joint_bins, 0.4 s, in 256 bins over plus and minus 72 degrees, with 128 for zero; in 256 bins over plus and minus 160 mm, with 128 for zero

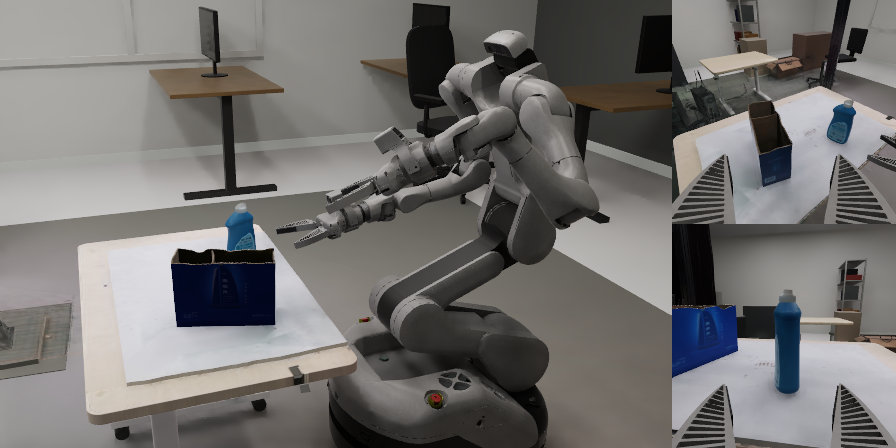R joints -97 -3 -2 -110 1 -1 4, 425 -185 72, 98 12 -14, 12 -99 0, 119. L joints 60 48 -22 -130 -46 77 -33, 427 226 314, 69 -52 -50, -60 -80 0, 119. Base. Camera 991 1656 817, -34 -88 -34, -93 36 0

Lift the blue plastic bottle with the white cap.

128 128 128 128 128 128 128 253 128 128 128 128 128 128 128 252 144 132 128
